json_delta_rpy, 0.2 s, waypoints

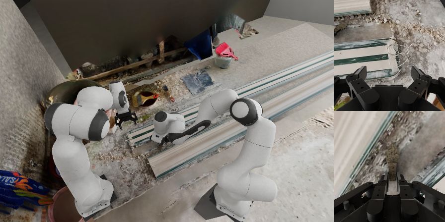R 339 19 23, 1 -1 -100, 40 92 -1, 14. L 397 249 108, -42 -14 -90, -33 94 0, 85. Camera -185 -21 1215, 54 1 -84, 2 -100 0

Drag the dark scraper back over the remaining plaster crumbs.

{"right": {"position": {"x": -16.8, "y": 6.4, "z": -3.0}, "rotation": {"roll": 0.1, "pitch": 0.0, "yaw": 0.2}, "grip": 0.00}, "left": {"position": {"x": -0.2, "y": 0.6, "z": 0.3}, "rotation": {"roll": 0.2, "pitch": 0.2, "yaw": -0.1}}}
